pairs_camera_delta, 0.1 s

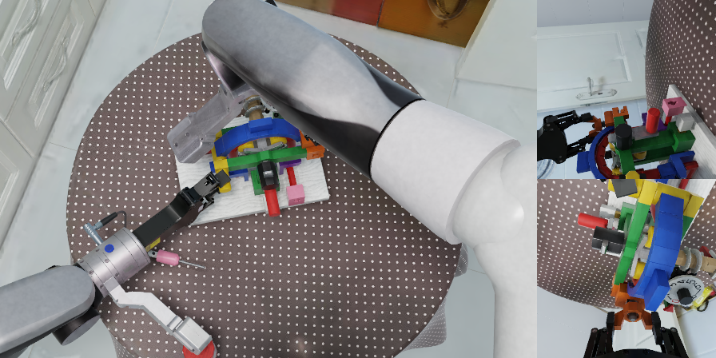R 51 -79 965, 26 20 95, -45 -84 30, 43. L -67 6 1004, 75 -58 34, -16 34 93, 16. Camera 1075, 0 -32 -95

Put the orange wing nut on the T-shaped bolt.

R: position x=+0 y=+0 z=+0 grip=+16 | L: position x=+0 y=+0 z=+0 rotation rx=+0.0 ry=+0.1 rz=+0.0 grip=-16
